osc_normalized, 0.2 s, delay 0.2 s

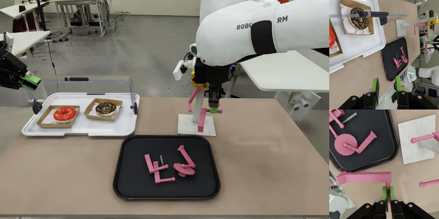R 427 -156 206, 3 -13 -99, 96 -28 7, 8. L 492 431 255, 3 -81 -58, -13 -58 80, 34. Camera -56 14 581, 79 -2 -62, -1 -100 2

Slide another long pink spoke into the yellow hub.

[0.078, -0.136, 0.094, -0.004, -0.053, -0.447, 1.00, 0.000, 0.000, 0.000, 0.000, 0.000, 0.000, 0.23]
